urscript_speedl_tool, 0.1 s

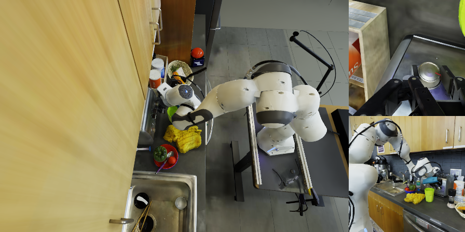R -107 992 583, -45 84 31, -3 33 -94, 36. Camera 1226, 0 89 45, 100 1 0

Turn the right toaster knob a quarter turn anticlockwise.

speedl(in_tool([0.000, 0.000, 0.000, 0.00, 0.00, 0.00]), a=5)
rq_move(103)
